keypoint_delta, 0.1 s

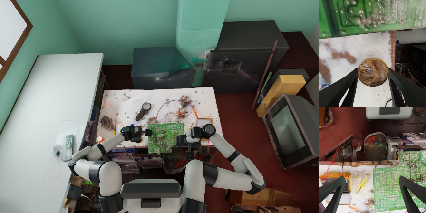R 135 1078 396, -1 100 2, -100 -1 2, 89. L -176 1194 492, 14 99 -2, -6 -1 -100, 49. Camera 1239, -2 85 53, 100 3 0

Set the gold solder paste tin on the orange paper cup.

L465492502502500542499499459
